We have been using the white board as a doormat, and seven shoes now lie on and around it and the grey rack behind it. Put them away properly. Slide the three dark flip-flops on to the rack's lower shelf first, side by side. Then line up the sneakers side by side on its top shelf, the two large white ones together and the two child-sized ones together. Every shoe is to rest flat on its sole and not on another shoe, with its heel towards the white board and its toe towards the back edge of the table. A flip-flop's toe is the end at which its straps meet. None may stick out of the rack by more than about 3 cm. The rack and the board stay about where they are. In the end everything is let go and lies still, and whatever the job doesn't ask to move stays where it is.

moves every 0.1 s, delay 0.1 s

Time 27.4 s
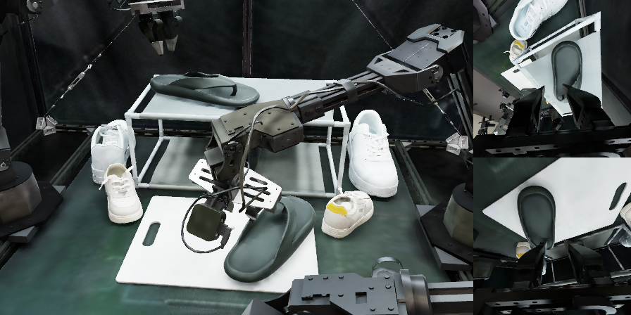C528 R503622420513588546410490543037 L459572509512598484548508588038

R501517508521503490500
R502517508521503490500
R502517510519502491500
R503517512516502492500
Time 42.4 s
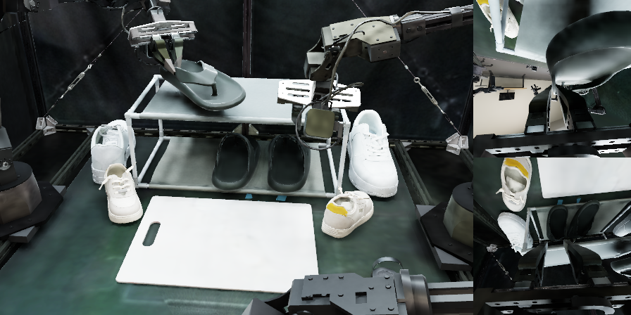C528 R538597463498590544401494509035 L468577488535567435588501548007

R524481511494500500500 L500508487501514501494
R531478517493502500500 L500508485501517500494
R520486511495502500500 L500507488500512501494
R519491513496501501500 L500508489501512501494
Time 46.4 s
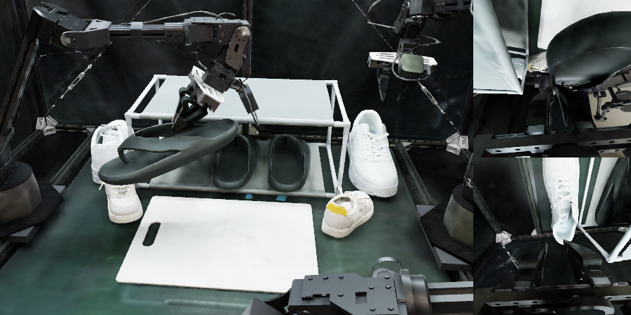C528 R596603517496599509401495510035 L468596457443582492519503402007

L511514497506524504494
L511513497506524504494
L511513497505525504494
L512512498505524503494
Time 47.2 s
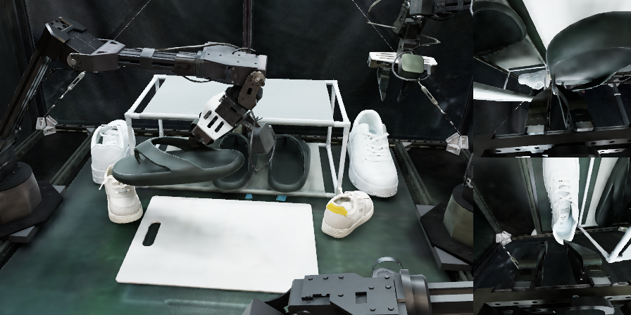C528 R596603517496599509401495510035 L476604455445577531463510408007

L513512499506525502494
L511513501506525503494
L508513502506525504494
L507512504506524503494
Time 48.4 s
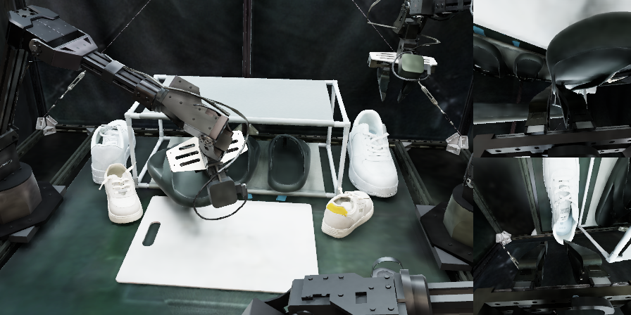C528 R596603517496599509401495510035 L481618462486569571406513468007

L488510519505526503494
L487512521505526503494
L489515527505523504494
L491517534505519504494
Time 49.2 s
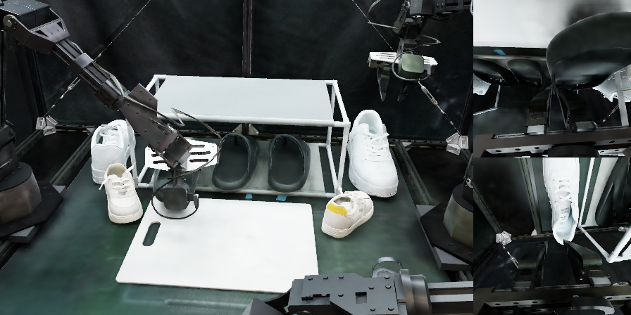C528 R596603517496599509401495510035 L476627479514565575401511509007

L499506537504502503494
L500504536504503503494
L499506530504503504494
L499508525503503504494
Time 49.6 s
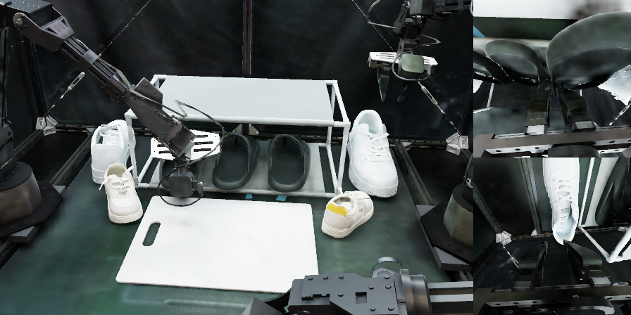C528 R596603517496599509401495510035 L477627492515563576401512509007

L500510521502503504494
L499509514502503503494
L500509514502502503494
L500511512502503503494
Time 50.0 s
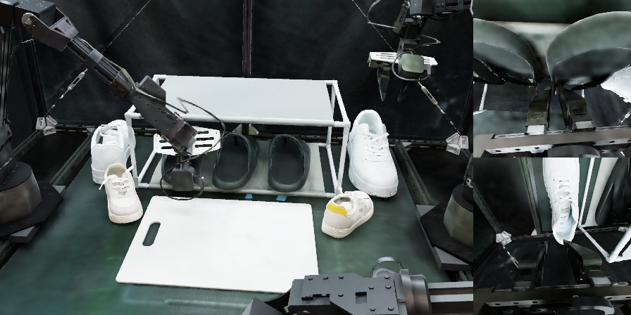C528 R596603517496599509401495510035 L477628499515563577401512509007

L500511513502502503494
L500508509502502503494
L500507507502502503494
L501508506502503502494
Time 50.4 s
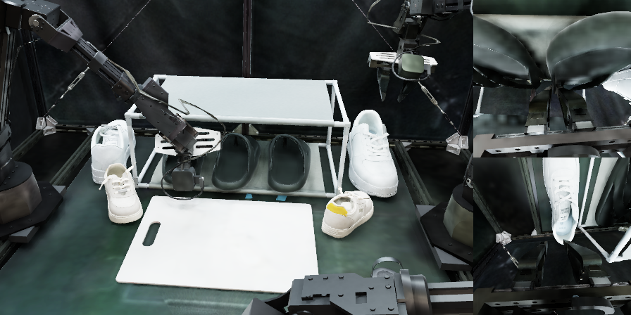C528 R596603517496599509401495510035 L477630502514562577401510510007

L502508508502503502494
L500509508501502502494
L499508507501501502494
L500507504501502503494
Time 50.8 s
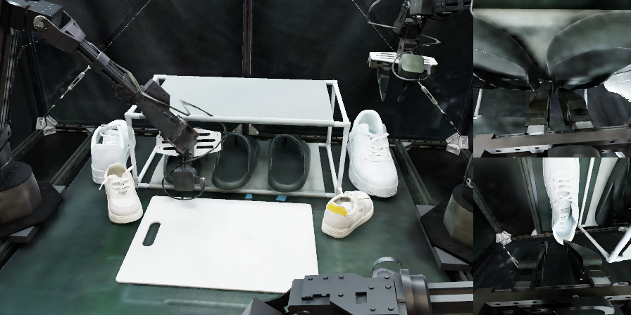C528 R596603517496599509401495510035 L477632504515562577401511510007

L501504502502502502494
L500504500502502502518
L500503500502502502518
L500503499502502503513
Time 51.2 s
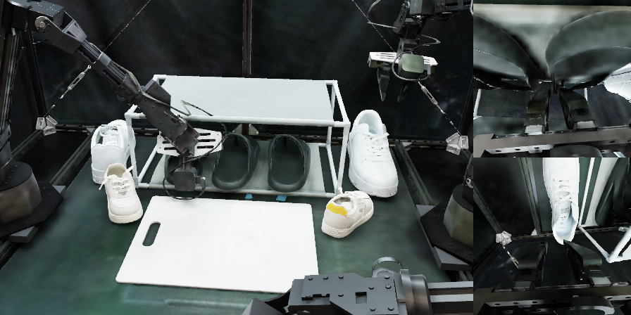C528 R596603517496599509401495510035 L478632505515562577401511510016

L500504498501502502500
L500503498
L500502498
L500502497
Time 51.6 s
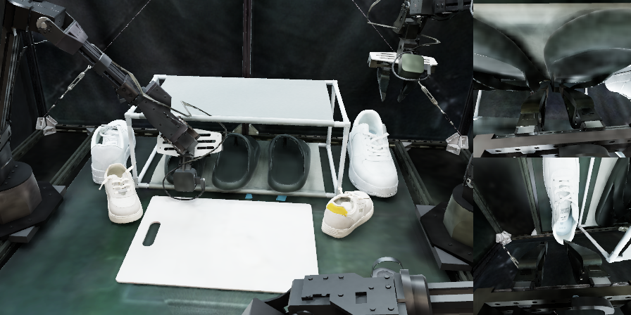C528 R596603517496599509401495510035 L478632505515561578401510511023

L499503497
L499503498
L499502498
L499501499
L498501499
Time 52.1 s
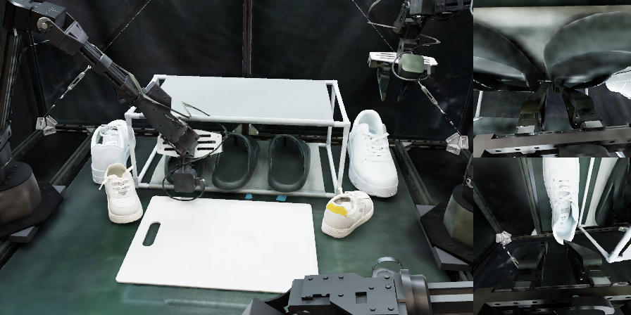C528 R596603517496599509401495510035 L478633505515561578401509512023

hold
hold
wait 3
L499498491
L498496482
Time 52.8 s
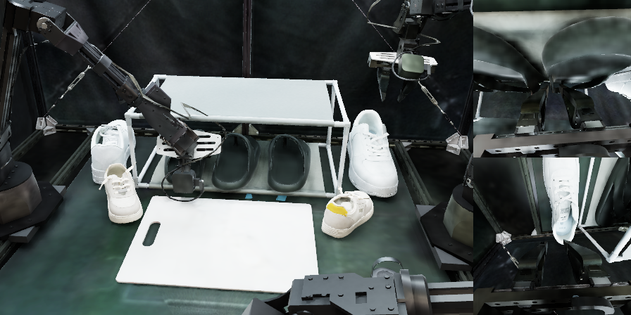C528 R596603517496599509401495510035 L477633504514561578401508512023

L498489471497500500500
L498483464494501500500
L499484474495500499500
L498481476492500500500
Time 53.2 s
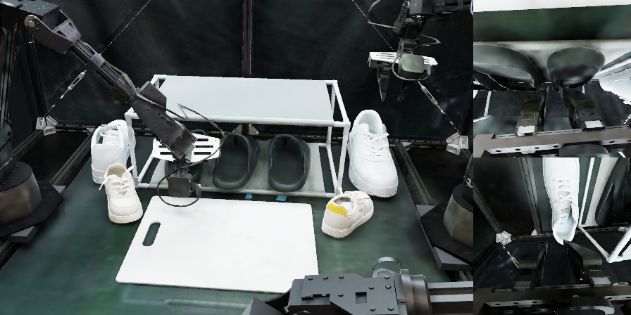C528 R596603517496599509401495510035 L477631494515565575401508512023

L496479476489500501500
L498475475487500500500
L502475478488500499500
L504476483489500498500
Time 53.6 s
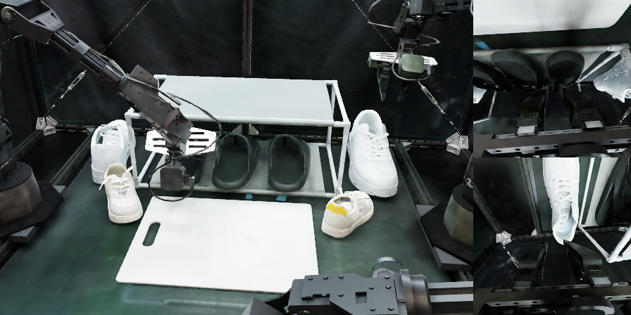C528 R596603517496599509401495510035 L474626486512574566401506512023

L504478488491500498500
L504481491493500498500
L504483493494500498500
L504486496496500498500
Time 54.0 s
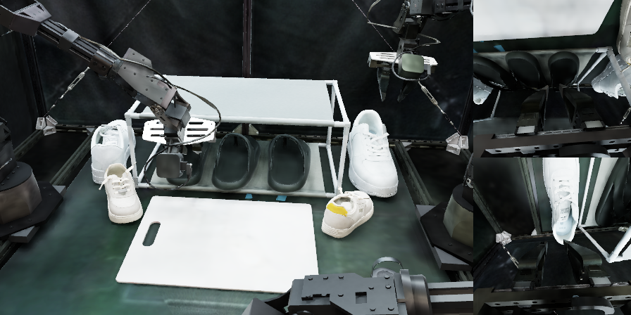C528 R596603517496599509401495510035 L474621481512581558401506512023

L504487497496500498500
L504487498496500498500
L505485499496499498500
L504485500496499498500
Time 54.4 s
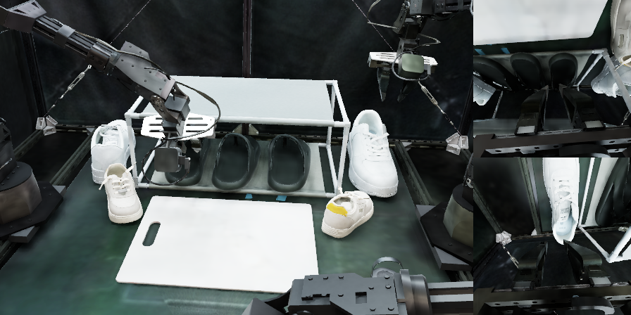C528 R596603517496599509401495510035 L474619479512583554401506513023

L504487501497499498500
L504489503
L504491504
L504492504
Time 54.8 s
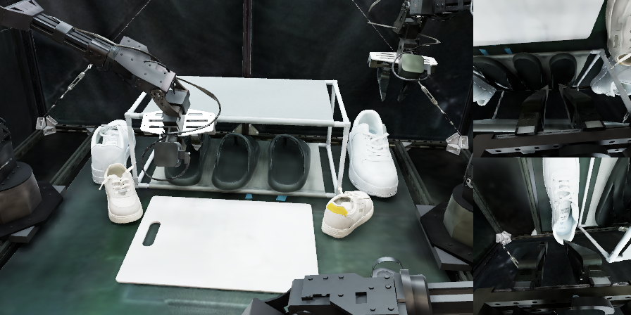C528 R596603517496599509401495510035 L474618478512585551401506512023

L504492505
L503494504
L502497502
L501498500
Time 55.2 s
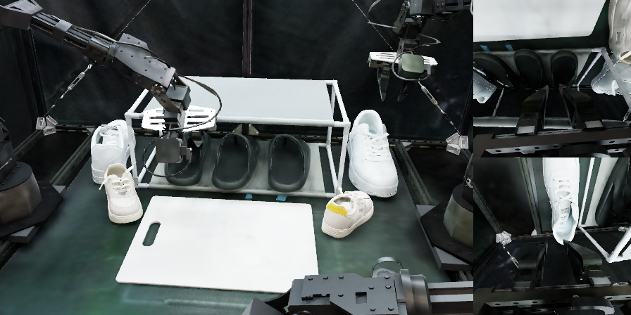C528 R596603517496599509401495510035 L475616479513585551401508512023

hold
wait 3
R500512501
R500524501
R500537500
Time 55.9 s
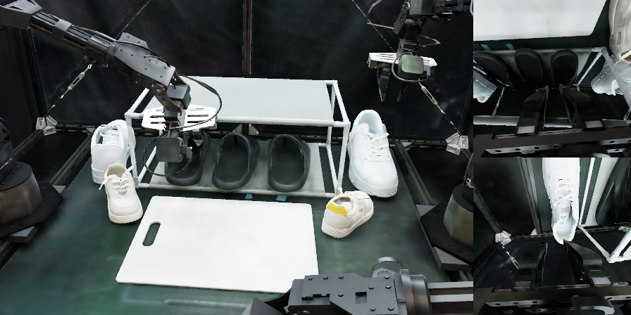C528 R596605517496599510401495510035 L475616479513585551401508511023

R500543500
R499536500
R499536500
R497539500498499501500
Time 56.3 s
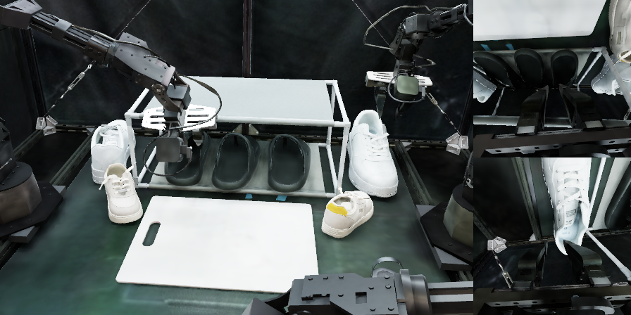C528 R597617518496599510401495511035 L475616479513585551401508511023

R496536499
R497530499
R497524499
R497522498
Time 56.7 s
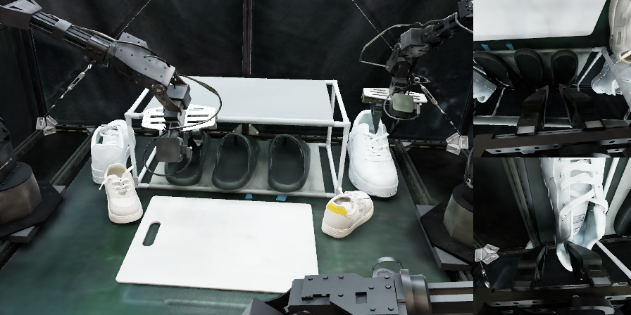C528 R596628520495599510401494511035 L475616479513585551401508511023

R498515498
R498509497
R499504496499499500465
R498503495499499500465
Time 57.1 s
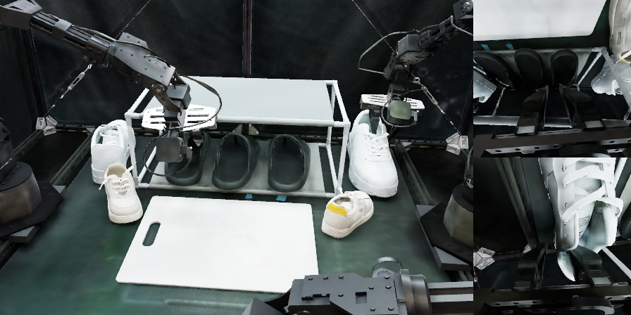C528 R596631520495599510401494511028 L475616479513585551401508511023

R499503495499499500479
R500503495499500499495
R501503495499500499495
R500502496499499499495
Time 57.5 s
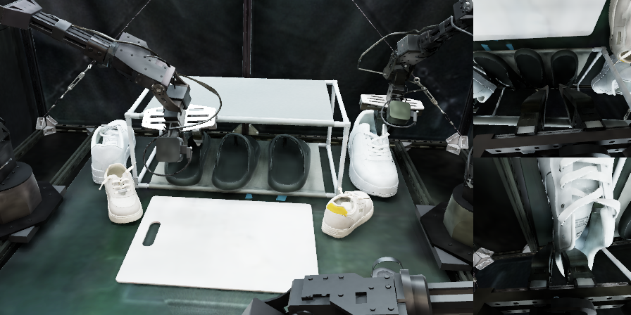C528 R595631520495599510401494511006 L475616479513585551401508511023

R500494497
R501486497
R500475500
R498463505
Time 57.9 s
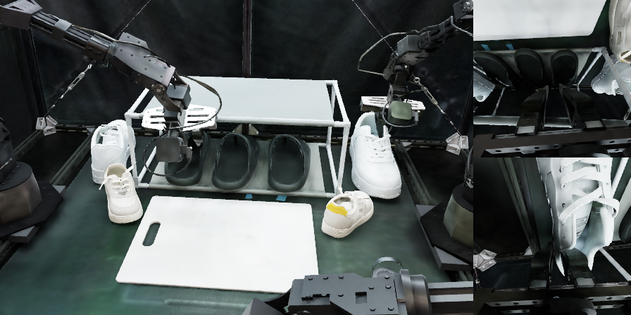C528 R596631517496600506401495510006 L475616479513585551401508511023

R498454508504501501495
R498449509504501501495
R499454509505501501495
R498462509505501502495
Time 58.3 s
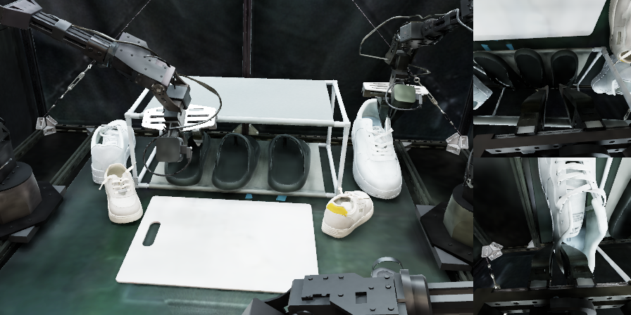C528 R596621517497600504400496509006 L475616479513585551401508511023

R499474509504502502495
R499481508504502501495
R500484509505502501495
R499485509505501501495
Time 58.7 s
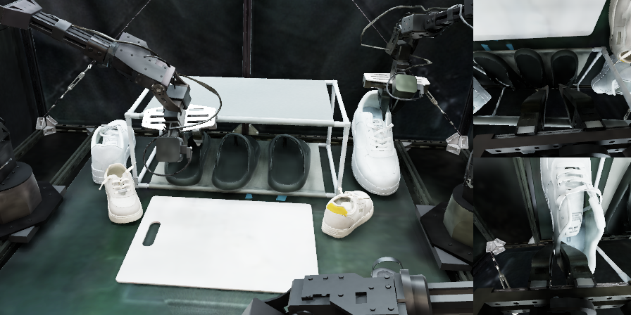C528 R595616517497600504400496509006 L475616479513585551401508511023

R499485509504501502495
R500486508504502502495
R500489507504502501495
R500493504
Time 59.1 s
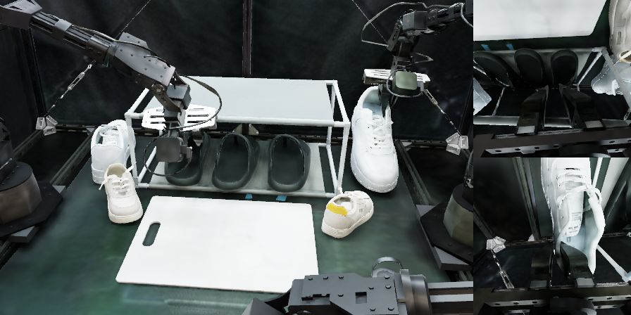C528 R595614518496600507401495510006 L475616479513585551401508511023

R500496503
R500498502
hold
hold
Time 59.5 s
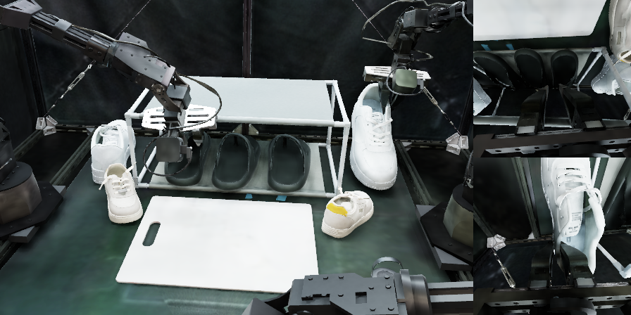C528 R595613519496600508401495510006 L475616479513585551401508511023

hold
R503489497499503501495
R505477494498506501495
R508467490497509501495
R508463489497511501495
R508461488497511502495
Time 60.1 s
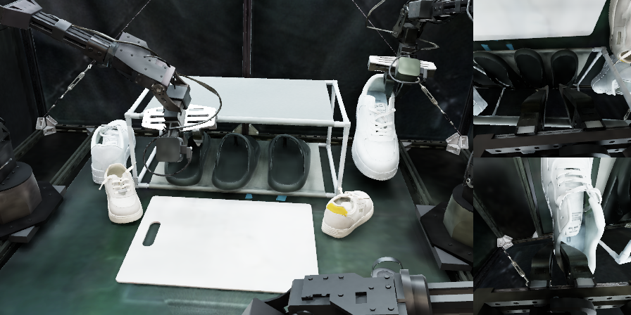C528 R597604517496600507402494519006 L475616479513585551401508511023

R505474491498508501495
R506474492498508501495
R506470491497509501495
R508463489496511501495
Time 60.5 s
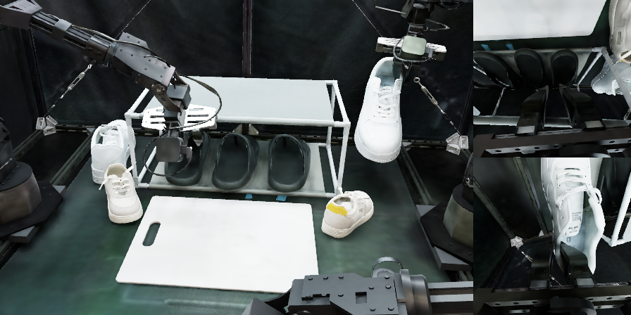C528 R600593514495600505405494530006 L475616479513585551401508511023

R506472492497508501495
R505472492497509501495
R504468492497511502495
R505462490496513502495
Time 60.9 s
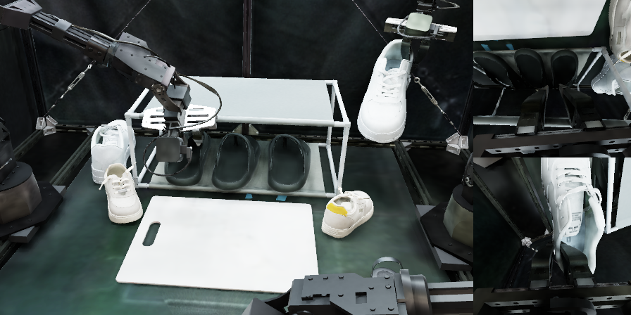C528 R602582512495600502409495542006 L475616479513585551401508511023

R504475493497509501495
R500474493497512501495
R496469491497517502495
R496477493497512502495
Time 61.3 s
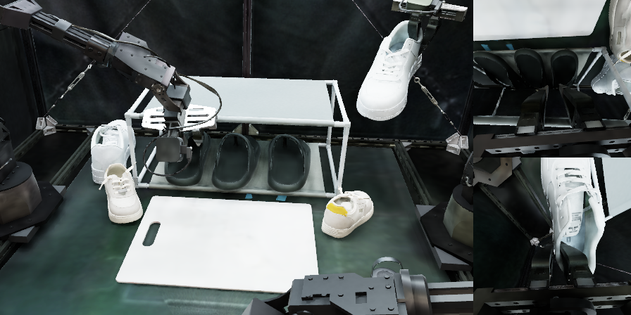C528 R604570509495600501418495557006 L475616479513585551401508511023

R491484495498513501495
R486486495498517501495
R481487495498520500495
R476490495498519500495
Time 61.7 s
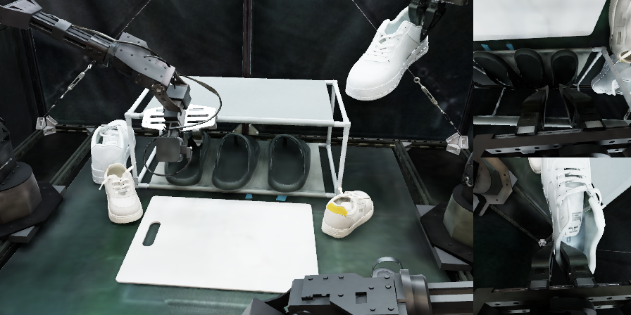C528 R602562506494600501433495574006 L475616479513585551401508511023

R475492496499520500495
R474494497499520500495
R475496497499520500495
R474497497498520499495
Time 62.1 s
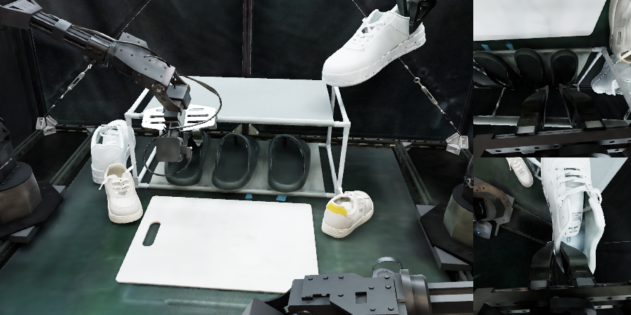C528 R594557504495600503457495590006 L475616479513585551401508511023

R474498498498520499495
R473499498498519500495
R473500498499519500495
R473499498499520500495
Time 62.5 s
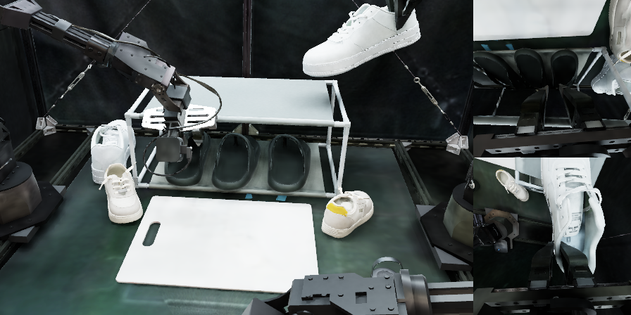C528 R586555502497600503484496599006 L475616479513585551401508511023

R473499498499520500495
R473499498499520501495
R474499498499520501495
R473499497499520501495
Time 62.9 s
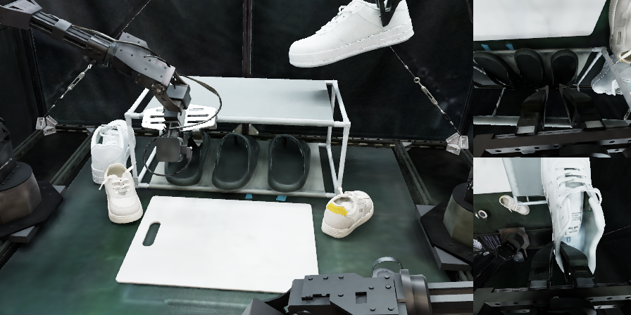C528 R578553500498600505513496599006 L475616479513585551401508511023

R473499497499520501495
R472499497499519501495
R473500497499520501495
R473500497499520501495
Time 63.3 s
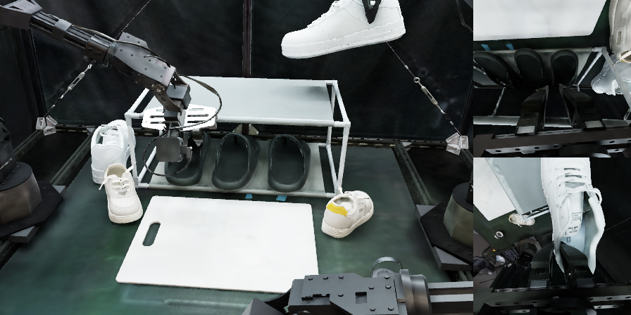C528 R570551498498600505541496591006 L475615479513585551401508512023

R473499497499520501495
R473499497499520501495
R473500497499520502495
R473500496499520502495
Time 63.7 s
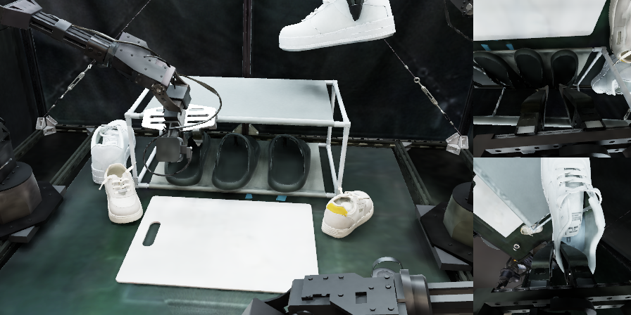C528 R562549496497600505565498576006 L475615479513585551401508512023

R474499497500520502495
R474499496500519503495
R473499496500519503495
R473500496499520503495
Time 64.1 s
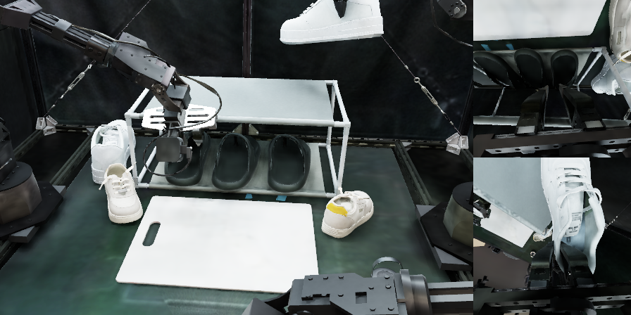C528 R554547495496600506583500555006 L475615479513585551401508512023

R474500496500520504495
R474501496500520504495
R473501496500520504495
R473503497499520504495
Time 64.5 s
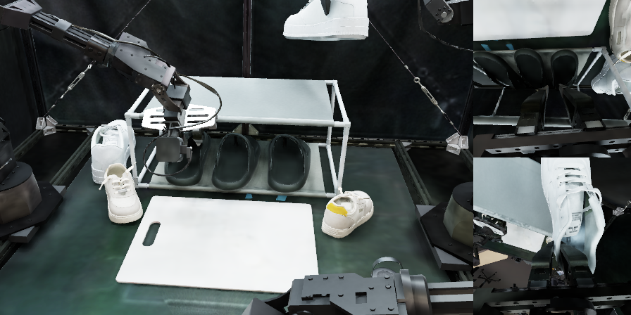C528 R546546493493599508596505529006 L475615479513585551401508512023

R473505498499519504495
R474506500500520503495
R475513502499520501495
R476520503497519500495
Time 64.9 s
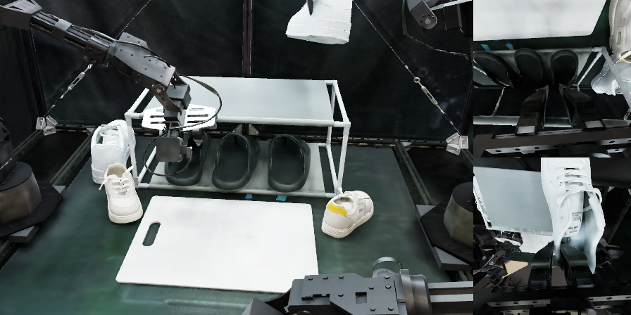C528 R538547492490599510600510502006 L475615479513585551401508512023

R480531504496515496495 L491499496499499500500
R483539504495510493495 L481498491497499501500
R489531502496504494495 L483500492497499501500
R493527502497501494495 L476498490496499501512
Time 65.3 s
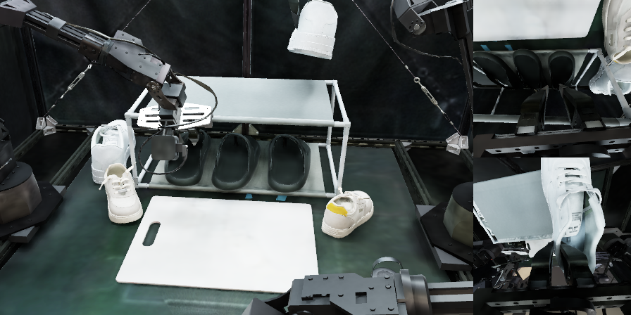C528 R532555493495600507598506483006 L472615478513586550401509510023

R497526501497500494495 L467499487494498502512
R497527501496499494495 L463497485494498501506
R498526499496499495495 L461496488493498502500
R499525498497499495495 L459495490492497502500
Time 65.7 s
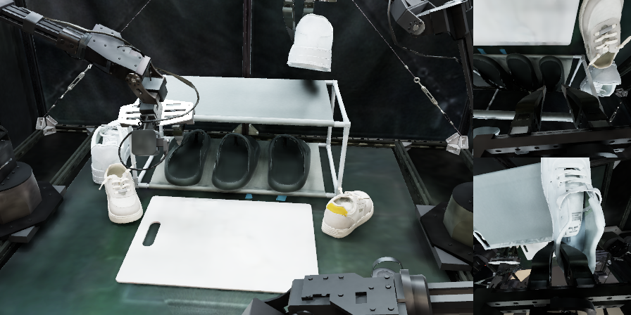C528 R531563494500600503598500482006 L462613474511589545401509507034

R500525498497499496495 L457495492492497502500
R500520496498500497495 L456495496492496503500
R500515494 L456495498491495503500
R500515493500500498495 L456495499491495503500
